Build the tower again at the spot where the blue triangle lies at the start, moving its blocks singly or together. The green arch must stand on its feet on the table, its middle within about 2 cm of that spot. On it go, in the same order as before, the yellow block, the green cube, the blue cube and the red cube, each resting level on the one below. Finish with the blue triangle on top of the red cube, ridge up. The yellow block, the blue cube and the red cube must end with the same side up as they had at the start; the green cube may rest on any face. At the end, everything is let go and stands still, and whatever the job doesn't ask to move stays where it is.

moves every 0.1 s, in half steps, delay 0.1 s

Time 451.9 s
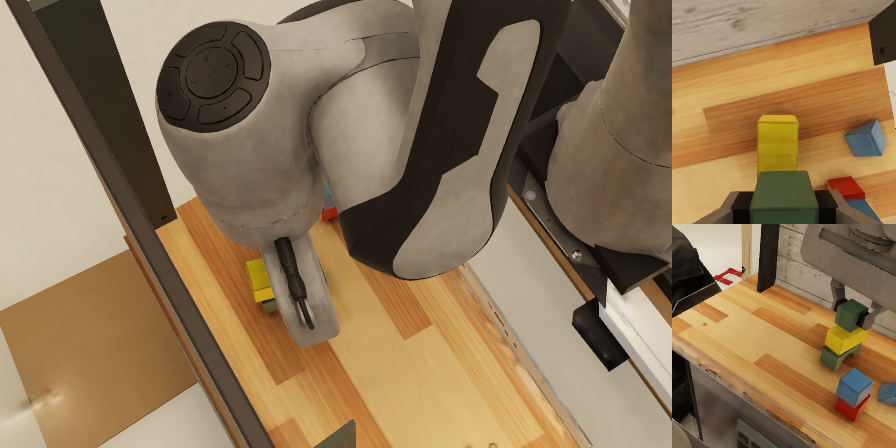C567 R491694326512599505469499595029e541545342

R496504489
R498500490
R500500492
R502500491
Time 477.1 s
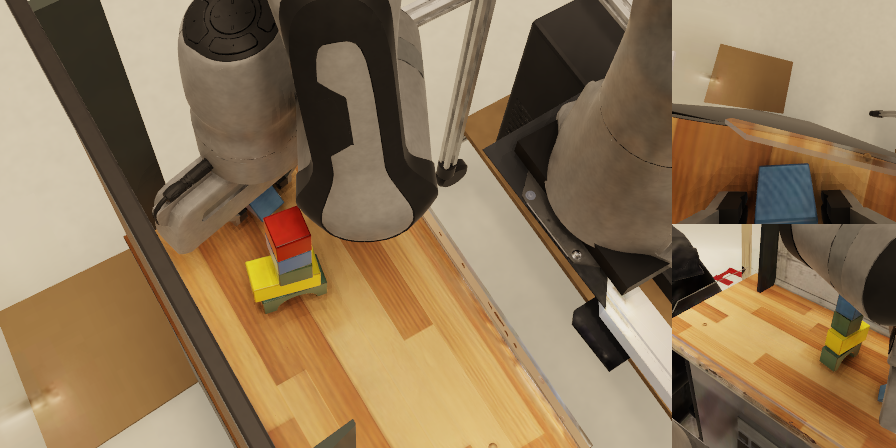C567 R481713347499600501572500569041e513560346

R514440499500498500495
R514404499500494500495
R518374496500490500495
R521350494500484500495
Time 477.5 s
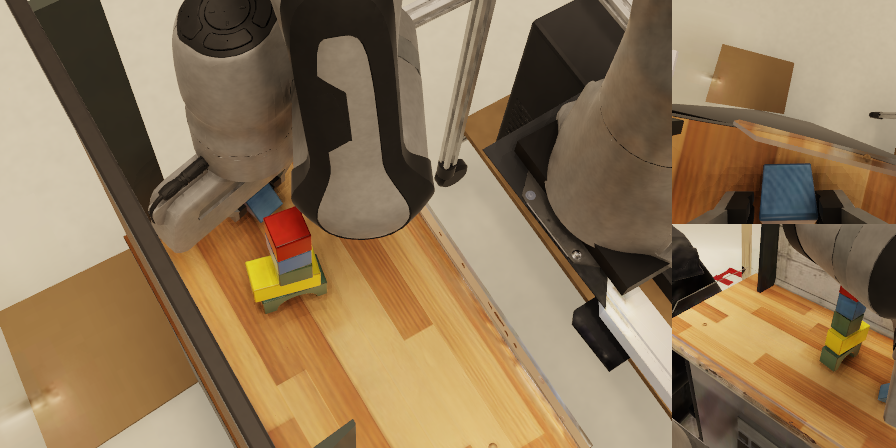C567 R480710347499600501571500570034e517558346

R527340490500480500495
R532340485500470500495
R537346480500462500495
R539358472498452502495
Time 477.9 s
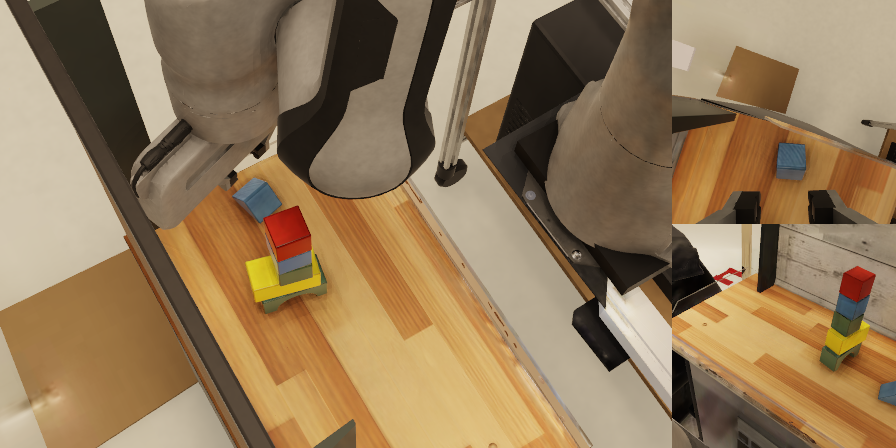C567 R479691346499600501563499578023e538546347

R542368467498446502495
R543388463496440503495
R545406460496438501495
R547426458496438501495
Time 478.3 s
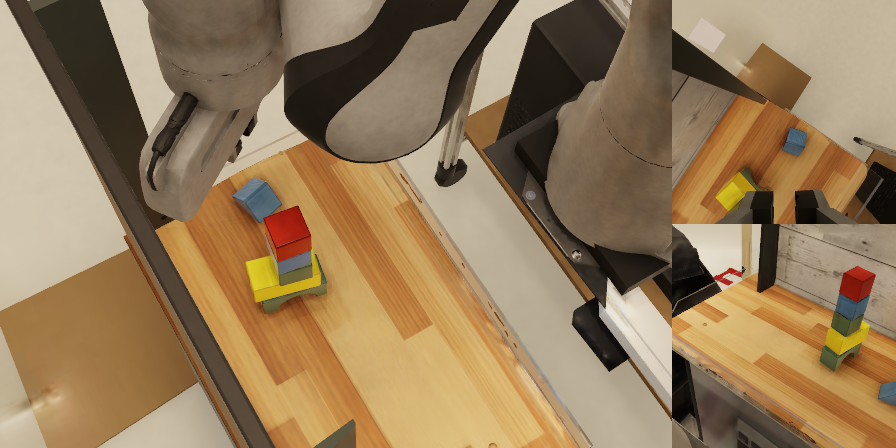C567 R480674342498600501539500592012e561541349

R546440456498438498495
R548458454498436498495
R547470452498436498500
R548492447498436500500
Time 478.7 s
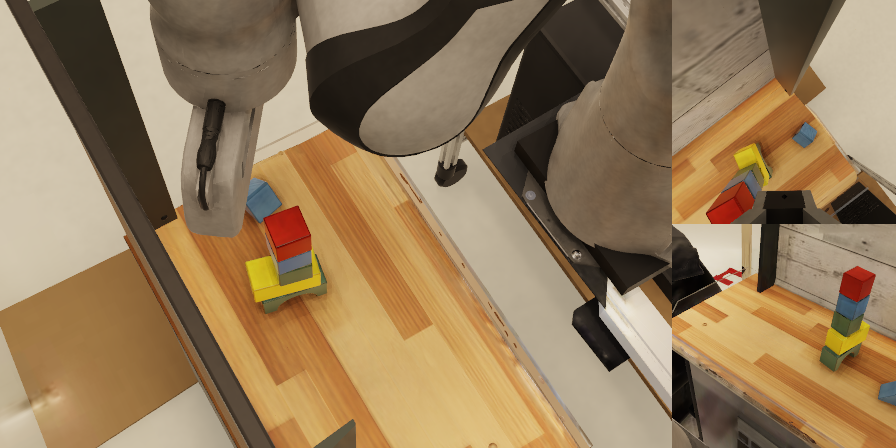C567 R482667336498600501508499600000e572541351

R552510443498436500500
R552538443498444498500
R550560445498452500500
R539552463498468500500
